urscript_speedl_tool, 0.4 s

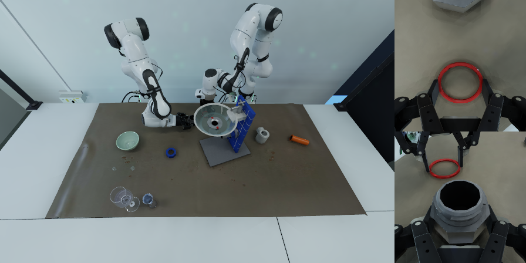R -17 861 717, 84 42 35, 38 1 -92, 67. L 87 871 796, 0 100 0, -59 0 81, 66. Camera 878, 2 81 59, 100 -2 0

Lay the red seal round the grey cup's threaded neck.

speedl(in_tool([0.000, 0.000, 0.000, 0.00, 0.00, 0.00]), a=5) # right
rq_move(176) # right
speedl(in_tool([0.060, -0.002, -0.120, -0.05, 0.20, 0.11]), a=5) # left
rq_move(180) # left
